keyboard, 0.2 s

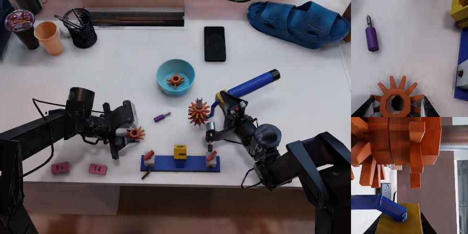R 112 750 443, -48 1 88, -1 -100 1, 34. L -142 819 370, 69 70 16, 24 -1 -97, 44. Camera 843, -2 89 46, 100 3 0

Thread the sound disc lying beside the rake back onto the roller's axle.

R> x11 L> a1 x26
